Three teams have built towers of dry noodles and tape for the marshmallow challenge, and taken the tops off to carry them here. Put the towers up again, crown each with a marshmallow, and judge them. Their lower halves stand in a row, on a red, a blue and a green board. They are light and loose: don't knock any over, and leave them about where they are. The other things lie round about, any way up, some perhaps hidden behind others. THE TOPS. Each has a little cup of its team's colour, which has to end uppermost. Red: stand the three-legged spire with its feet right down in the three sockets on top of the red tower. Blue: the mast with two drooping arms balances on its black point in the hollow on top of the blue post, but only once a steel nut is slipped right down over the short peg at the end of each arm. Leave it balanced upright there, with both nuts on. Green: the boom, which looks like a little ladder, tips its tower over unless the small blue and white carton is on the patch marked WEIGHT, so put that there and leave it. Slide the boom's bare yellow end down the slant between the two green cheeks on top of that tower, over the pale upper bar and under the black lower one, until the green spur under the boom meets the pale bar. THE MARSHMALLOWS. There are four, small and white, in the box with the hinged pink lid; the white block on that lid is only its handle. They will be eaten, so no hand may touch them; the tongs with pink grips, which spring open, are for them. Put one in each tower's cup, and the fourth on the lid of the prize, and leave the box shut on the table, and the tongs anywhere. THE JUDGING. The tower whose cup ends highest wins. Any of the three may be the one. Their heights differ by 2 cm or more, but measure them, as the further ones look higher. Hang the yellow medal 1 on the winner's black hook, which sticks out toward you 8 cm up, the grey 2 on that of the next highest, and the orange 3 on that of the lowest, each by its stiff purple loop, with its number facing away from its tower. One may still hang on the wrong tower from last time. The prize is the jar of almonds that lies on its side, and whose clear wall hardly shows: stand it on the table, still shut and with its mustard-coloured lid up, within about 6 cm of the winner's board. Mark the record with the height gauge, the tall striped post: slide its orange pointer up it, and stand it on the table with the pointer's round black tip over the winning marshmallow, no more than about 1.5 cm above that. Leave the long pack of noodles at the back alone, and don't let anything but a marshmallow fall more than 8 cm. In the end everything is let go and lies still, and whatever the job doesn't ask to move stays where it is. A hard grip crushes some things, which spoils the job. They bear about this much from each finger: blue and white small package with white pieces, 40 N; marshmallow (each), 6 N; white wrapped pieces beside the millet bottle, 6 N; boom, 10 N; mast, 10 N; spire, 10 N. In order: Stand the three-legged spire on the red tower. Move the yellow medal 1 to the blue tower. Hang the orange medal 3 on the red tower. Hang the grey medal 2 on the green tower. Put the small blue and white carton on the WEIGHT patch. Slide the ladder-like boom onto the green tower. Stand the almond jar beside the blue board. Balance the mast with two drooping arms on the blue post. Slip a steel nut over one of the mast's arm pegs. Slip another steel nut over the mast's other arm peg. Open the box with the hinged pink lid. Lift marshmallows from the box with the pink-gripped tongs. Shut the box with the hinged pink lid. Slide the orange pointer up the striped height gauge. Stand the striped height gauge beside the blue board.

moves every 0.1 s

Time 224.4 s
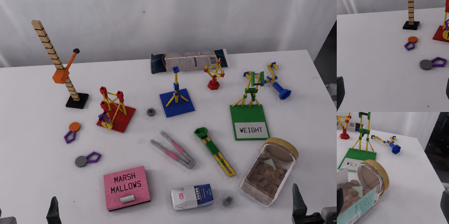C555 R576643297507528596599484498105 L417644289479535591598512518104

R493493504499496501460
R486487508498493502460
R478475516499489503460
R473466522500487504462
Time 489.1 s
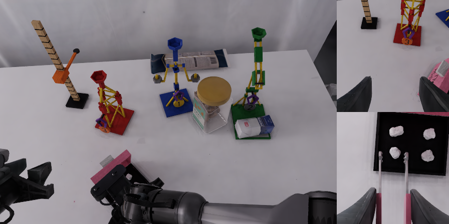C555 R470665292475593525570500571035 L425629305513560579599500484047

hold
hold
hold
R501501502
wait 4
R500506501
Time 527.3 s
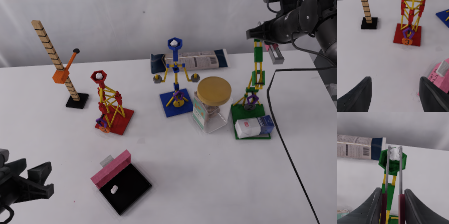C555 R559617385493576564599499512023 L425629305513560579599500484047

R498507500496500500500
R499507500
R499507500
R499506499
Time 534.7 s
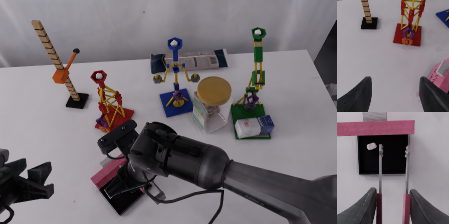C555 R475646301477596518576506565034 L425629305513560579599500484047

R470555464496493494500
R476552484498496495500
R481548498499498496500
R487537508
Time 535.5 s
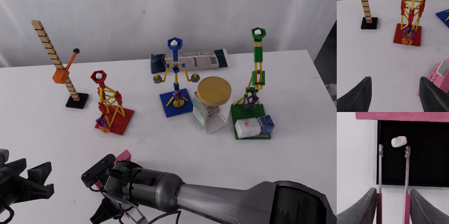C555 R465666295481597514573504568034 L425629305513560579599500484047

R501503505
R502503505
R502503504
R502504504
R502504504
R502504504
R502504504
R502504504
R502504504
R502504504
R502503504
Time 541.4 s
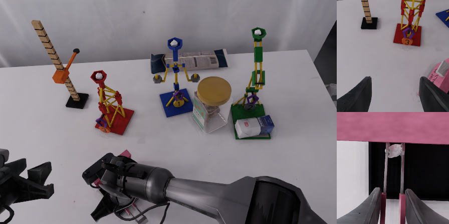C555 R465672298485598511573503568024 L425629305513560579599500484047

R519462490500501500500
R533463504498506500500
R544467518496511501500
R557469532496513501500
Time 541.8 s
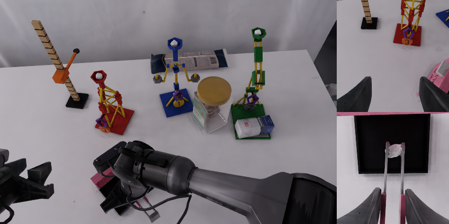C555 R475661301486599509578505562024 L425629305513560579599500484047

R562467539498514501500
R563464540503511501500
R563462540506510501500
R563461540508509501500
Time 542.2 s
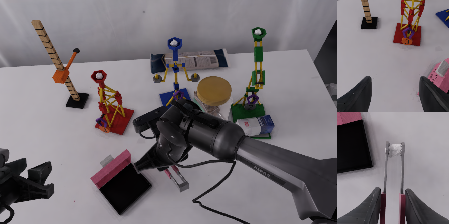C555 R494649315485598513587506549024 L425629305513560579599500484047

R563461541510509500500
R564462542511511500500
R565463541511512500500
R562467540511513500500
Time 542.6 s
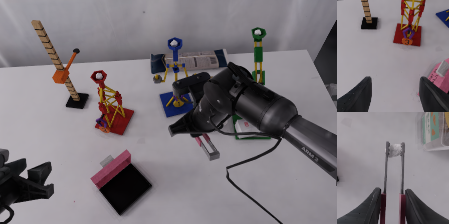C555 R514638330486596525593505536024 L425629305513560579599500484047

R558470538510513500500
R546479537509511501500
R536487536508509501500
R519497530506505500500
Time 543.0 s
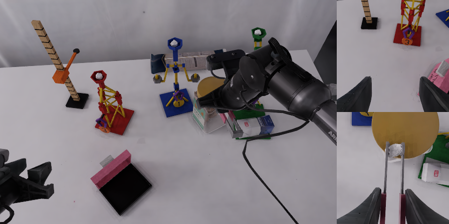C555 R528633342488594533597504523024 L425629305513560579599500484047

R506505526505502500500
R500505518504499500500
R500501512504499499500
R500496508503499499500
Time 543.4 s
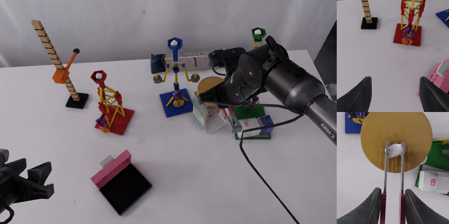C555 R529636346489593534597504522024 L425629305513560579599500484047

R500495506503499500500
R500495505503499500500
R501495504503499499500
R501495504503499499500
R501495504
R500495504
R500495504
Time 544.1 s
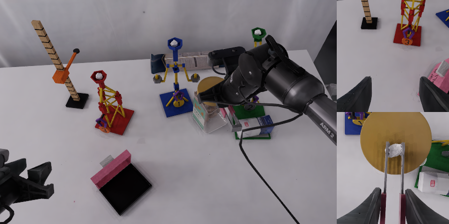C555 R529636347489593534597504522024 L425629305513560579599500484047

R500495503
R500496503
R500496503
R500496503
R500496503
R499496507506499500500
R498496511510498501500
R497500510511498501500
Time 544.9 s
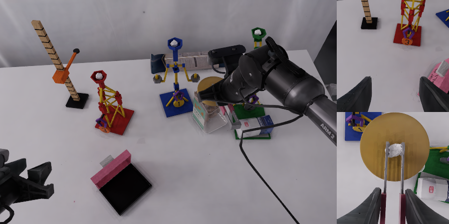C555 R528636349488591539597503523024 L425629305513560579599500484047

R497502507510499501500
R498501504506500500500
R498502503503500500500
R498502503
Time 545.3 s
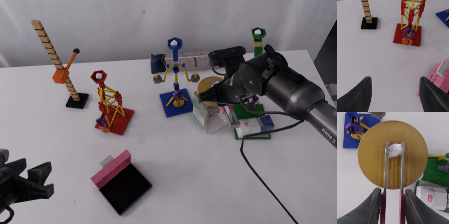C555 R528637351488589545597502524024 L425629305513560579599500484047

R498505500
R499507498499500500500
R499507497
R499504498
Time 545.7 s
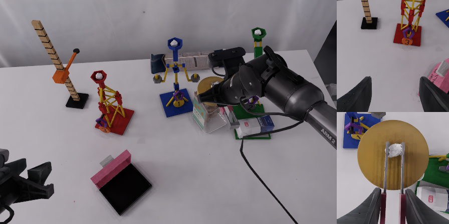C555 R528637351487589545597502524024 L425629305513560579599500484047

R499504498
R499504498
R499504498
R499503498
R499503499
R499502499
R499502499
R498502499
R498502499
R498501499
R498501499
R499501499
R498501499
R498501499
R498501499
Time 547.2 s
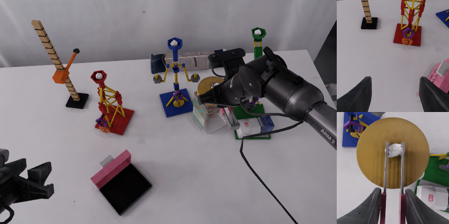C555 R529638351488589544597502524024 L425629305513560579599500484047

R498501499500501500514
R498501499500500500510
hold
hold
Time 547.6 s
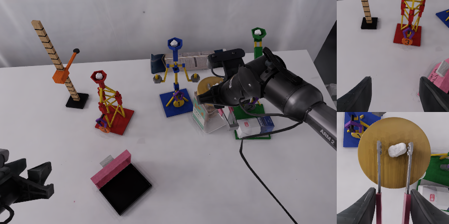C555 R528638350488589544597502523036 L425629305513560579599500484047

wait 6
R500492493
R500483486499500501500
R490479478499496501500
R480478472498492500500
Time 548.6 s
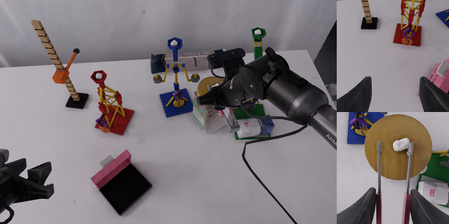C555 R528635348487589544597502525035 L425629305513560579599500484047

R457494474497484500500
R441509477497478500500
R436530483496477500500
R438546488495478500500
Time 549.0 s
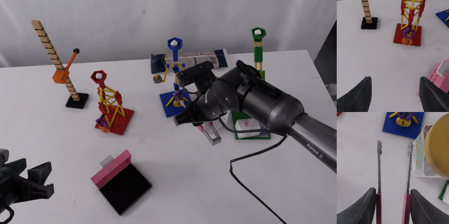C555 R510640339480591536588501547035 L425629305513560579599500484047

R442556492496480500500
R444560493498480501500
R446556492500480502500
R448550492502480502500
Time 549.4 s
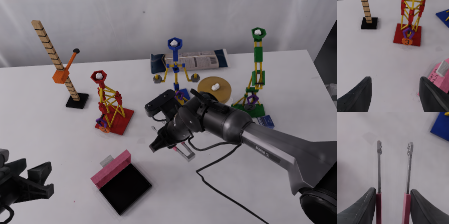C555 R492660335473592529575502566035 L425629305513560579599500484047

R462544495503485503500
R475541497502491503500
R487534499501496502500
R494528501
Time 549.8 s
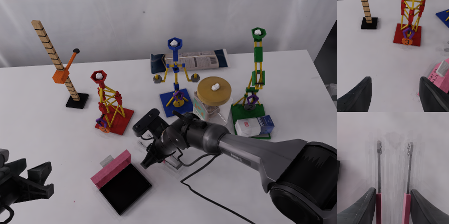C555 R485673334468591527567501574035 L425629305513560579599500484047

R497516501
R498507500
R498501500
hold
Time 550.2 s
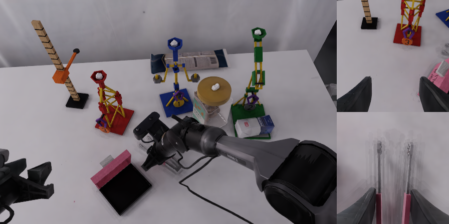C555 R484676334468591528567501574035 L425629305513560579599500484047

hold
hold
hold
hold
hold
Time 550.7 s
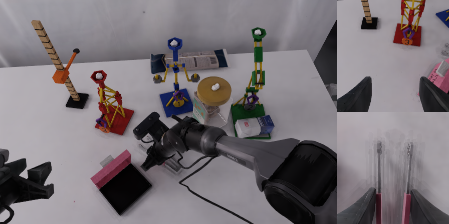C555 R484676334468591527567502574035 L425629305513560579599500484047

hold
hold
R500501500499500499500
R500503500498500498500
R500504500
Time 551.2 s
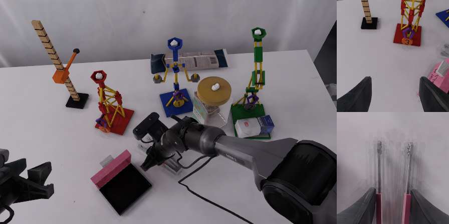C555 R484677334468591526567502574035 L425629305513560579599500484047

R501505500
R501504499
hold
hold
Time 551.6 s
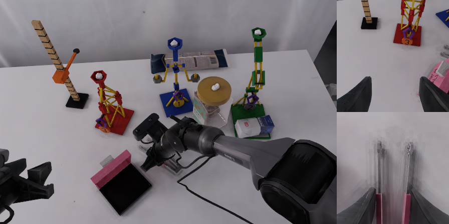C555 R484678334469592526567502574035 L425629305513560579599500484047

hold
R500500500500500499519
R501500500500500499519
R500500500500500499510
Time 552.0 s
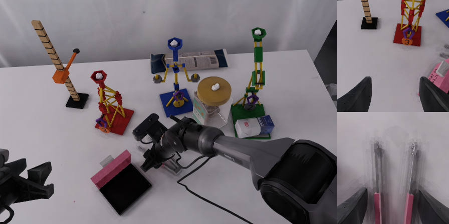C555 R484678334469592526567502574053 L425629305513560579599500484047

hold
hold
hold
hold
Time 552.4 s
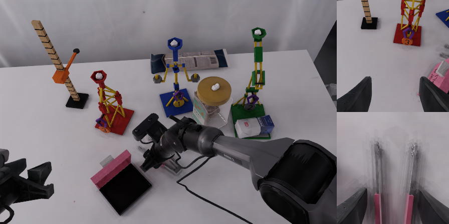C555 R484678334469592526567502574054 L425629305513560579599500484047

hold
hold
hold
R504491497 L503503502497506504500
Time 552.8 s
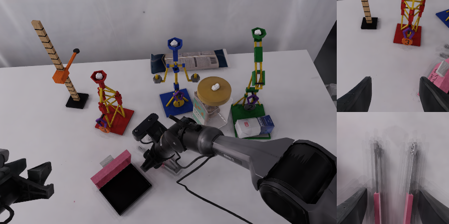C555 R484678334470592525567502574054 L425629305513560579599500484047

R507481495 L506505504495512508500
R513467496503502503500 L509508506493520513500
R517457497506503505500 L511510506491525517500
R522450504513506510500 L513512506490530519500
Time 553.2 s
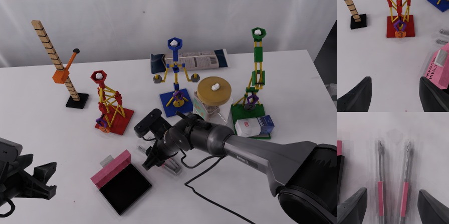C555 R487668332467590529568501573054 L428631308520568571593510464047

R525446514520508514500 L514513506490533521500
R527445523526508517500 L515514506490536521500
R527445527529507518500 L515514505491537521500
R529448528530505517500 L516513504491537520500
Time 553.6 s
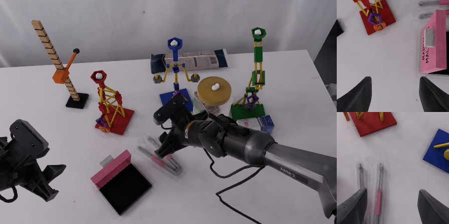C555 R494651338456573553573496568054 L432635310527580553569523431047

R530451528531503516500 L515512504492537520500
R532455527531501515500 L515511503493537520500
R533458525531499514500 L515511503493537520500
R536463518528498515500 L515509503494538520500
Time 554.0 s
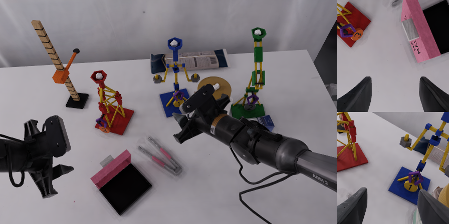C555 R505639348447544572576487564054 L438638313527590535531526409047

R539467511526498515500 L515509503493538520500
R543473502521499518500 L515510504494538520500
R545477496517500519500 L514510504494537520500
R541480490512501519500 L514512505495537520500
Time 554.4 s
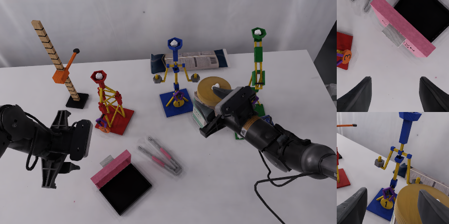C555 R518632351441519579578489561054 L443641315519596520487522403047

R538482487509502518500 L515513506495537520500
R530485487507502516500 L516514508495537520500
R525487488506502513500 L517515508495536520500
R516490491504501508500 L516515508496533519500
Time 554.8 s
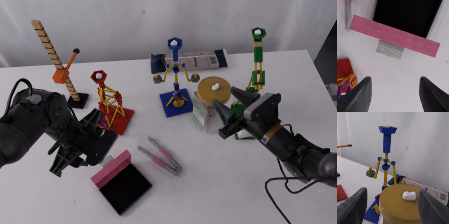C555 R528628348441505581581499559054 L449646319505599510447511416047

R509493494503501505500 L515515507497530517500
R504495496502501503500 L509519506498521513500
R503496497 L504524505499514509500
R503496497 L500525505499507505500
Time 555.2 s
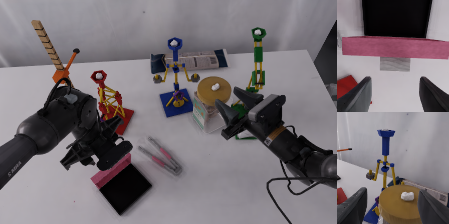C555 R529628347441503581581500559054 L453652320495600506429501429047

R503496498 L498525504500504503500
R503496498 L498517502500503502500
R503496498 L498510500
R503496498 L498505500
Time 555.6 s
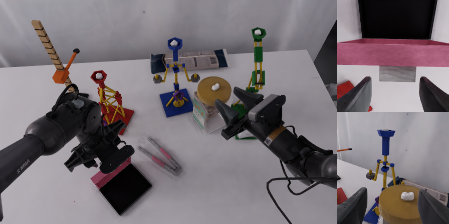C555 R529628347441503581581500559054 L453656321494600507428501430047

R503496498 L498503500
R503497498 L498503500
R503498499 L498503500
R503499500 L498503500
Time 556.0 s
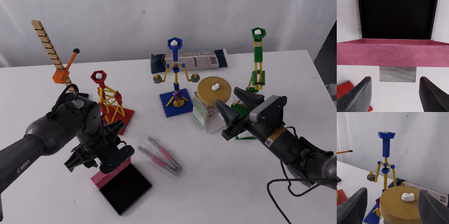C555 R529627347441502581581500559054 L453656321494600507428501430047

R502499500 L498503499
R502499500 L498503500
R502499500 L498502499
R502499500 L499502499
R502500500 L499502499
R502500501 L499502499
R502500501 L499502499
R502500501 L499502499
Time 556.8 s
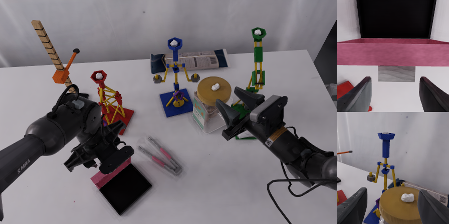C555 R529627347441501581581500559054 L452657321494600507428500431047

R502500501 L499502500
R502500501
R502500501
R502500501
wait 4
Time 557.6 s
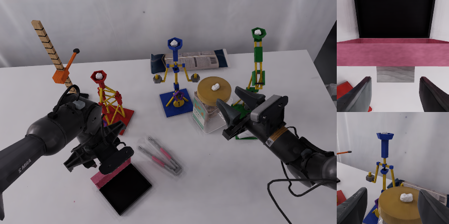C555 R529627347442501581581500558054 L452657321493600507427499431047

hold
L506502494
L511503489
L515504484501500501500
L515502484503499501500
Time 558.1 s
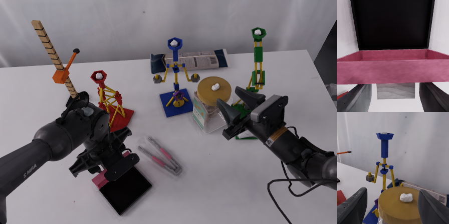C555 R529627347442501581581501558054 L456659317492599506426498433047

L515501484504498502500
L514502484505498502500
L514505485505498502500
L514507485505498502500
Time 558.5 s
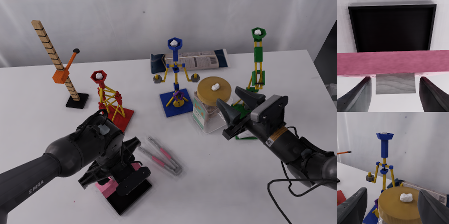C555 R529627347442501581581501558054 L460661312488599510426498433047

L513509486505498502500
L512510487505498502500
L511513489505498502500
L510515490505498502500
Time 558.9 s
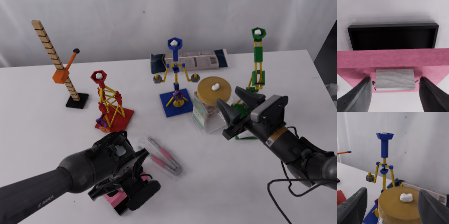C555 R529627347442501581581501558054 L465665308485598514426498433047

L508517492504498502500
L506517494503498501500
L504515496503498501500
L503514498502498501500
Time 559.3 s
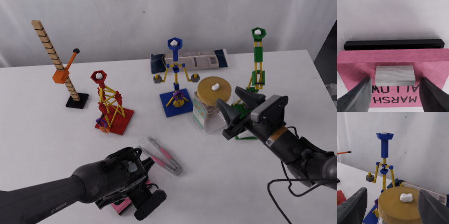C555 R529627347442501581581501558054 L467671305482597517426499433047

L502511499
L501509499
L501506499
L500505499
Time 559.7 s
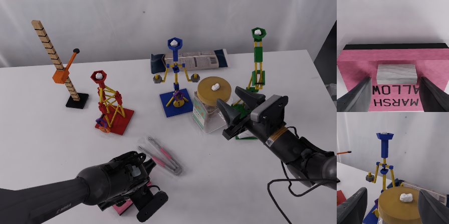C555 R529627347442501581581501558054 L467672306482596519426499433047

L500505499
L500505499
L500505499
L500505499
L500505499
L500505499
L500505499
L500505499
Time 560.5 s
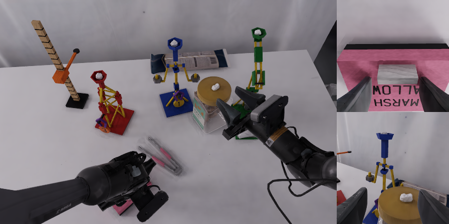C555 R529627347442501581581501558054 L467672306482596519427500432047

L500504499
L500504499
L500504499
L501495496
L502485494
L503474495501497500500
L503463497503495498500
L498464513508486492500
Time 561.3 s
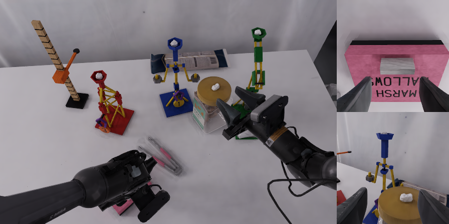C555 R529627347442501581581501558054 L468667305482596521427501431047

L493470526513478486500
L487475537516470481500
L484475544519467478500
L480475545520467477500
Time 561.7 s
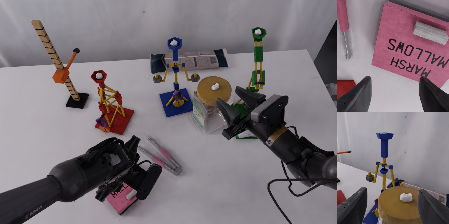C555 R529627347442501581581501558054 L464661315491594532454525415047

L477474545520468477500
L475473544520469475500
L473471543521469475500
L472470542520470473500
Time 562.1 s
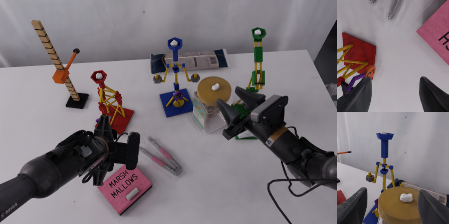C555 R529627347442501581581501558054 L455655329499587550493550414047

L471469541520471472500
L470470542520472471500
L470470542520473470500
L470472542519476469500
